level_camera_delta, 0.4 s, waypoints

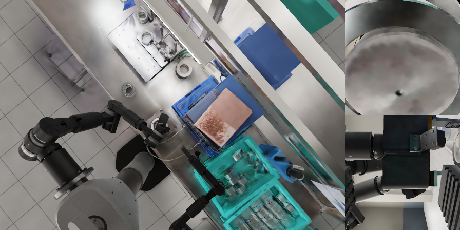R 65 1246 -128, -67 -1 75, 0 100 1, 48. L -70 1353 -4, -7 100 4, -35 1 -94, 80. Camera 1491, 0 100 5, 100 0 0

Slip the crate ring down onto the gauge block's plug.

R500500500500500500499 L500460499500500500501
